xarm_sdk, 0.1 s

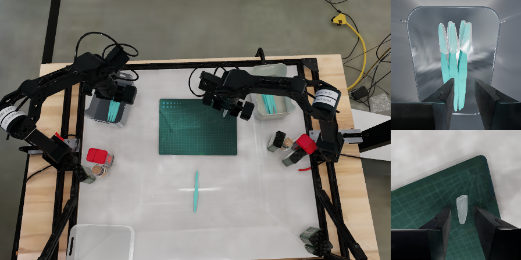R 171 -118 17, -1 0 -100, -41 -91 0, 24. L 221 289 51, -1 1 -100, -25 -97 0, 21. Camera -168 15 1017, 26 -2 -97, -4 -100 1
right.set_servo_cartesian([170.9, -118.1, 17.4, 179.7, 0.6, -24.3])
right.set_gripper_position(260)
left.set_servo_cartesian([220.6, 288.8, 51.0, -179.7, 0.8, -14.5])
left.set_gripper_position(219)

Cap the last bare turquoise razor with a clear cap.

right.set_servo_cartesian([171.0, -118.9, 14.3, 179.5, 0.5, -24.3])
right.set_gripper_position(158)
left.set_servo_cartesian([216.3, 284.5, 109.8, -179.8, 0.8, -14.4])
left.set_gripper_position(218)
